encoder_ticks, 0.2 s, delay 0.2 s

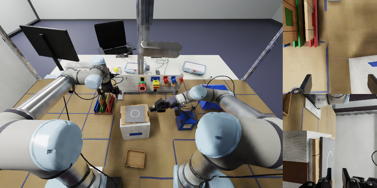R joints 79 -86 114 -63 -28 122, 401 -74 273, -21 94 -26, -4 26 96, 21. L joints -90 -96 -98 -76 87 0, 525 219 248, 0 -5 -100, 0 -100 5, 87. Camera -70 -12 926, 68 1 -73, 0 -100 0
2944,1075,3342,1333,1728,3437,21,1018,955,930,1186,3036,2046,87

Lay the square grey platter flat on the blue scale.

2892,1246,3319,1577,1733,3076,21,902,1033,860,1189,3018,1915,88
